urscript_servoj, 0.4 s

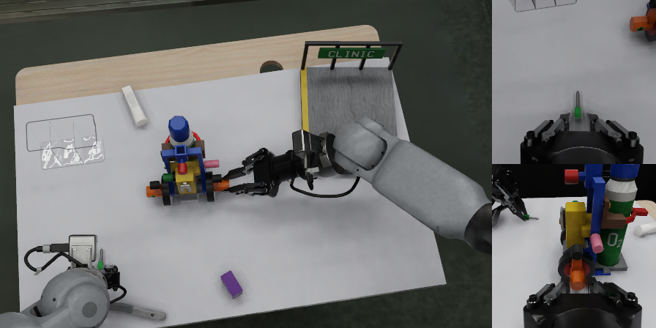R joints -4 54 -57 66 44 4 -46, 526 14 31, 5 83 -55, 100 -6 0, 21. L joints 6 -23 59 -118 -111 26 -55, 401 264 14, 37 3 -93, -11 -99 -8, 24. Camera 107 29 1270, 35 -5 -94, -14 -99 0
servoj([-0.0676, 0.9392, -0.9872, 1.1486, 0.7728, 0.0703, -0.7980]) # right
rq_move(195) # right
servoj([0.1104, -0.4032, 1.0375, -2.0658, -1.9450, 0.4526, -0.9660]) # left
rq_move(186) # left

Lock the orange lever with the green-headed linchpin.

rq_move(255) # right
servoj([0.1107, -0.4085, 1.0400, -2.0566, -1.9343, 0.4467, -0.9566]) # left
rq_move(255) # left
